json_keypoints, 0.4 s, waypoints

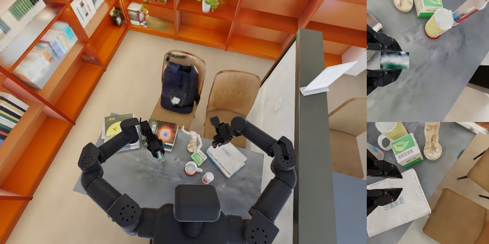R 440 -161 161, 0 0 -100, 42 -91 0, 23. L 342 208 145, -39 -27 -88, -56 83 -1, 34. Camera 79 45 1292, 41 3 -91, 9 -100 1
{"right": {"points": [440.5, -161.2, 280.6, 430.8, -141.5, 160.7, 449.1, -180.4, 160.5]}, "left": {"points": [388.5, 240.8, 250.8, 326.8, 230.7, 144.9, 357.3, 186.0, 145.2]}}

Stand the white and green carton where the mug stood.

{"right": {"points": [440.5, -161.1, 280.6, 431.2, -142.1, 160.7, 448.9, -179.8, 160.6]}, "left": {"points": [361.0, 254.7, 212.8, 300.9, 241.7, 107.5, 324.6, 204.9, 107.6]}}
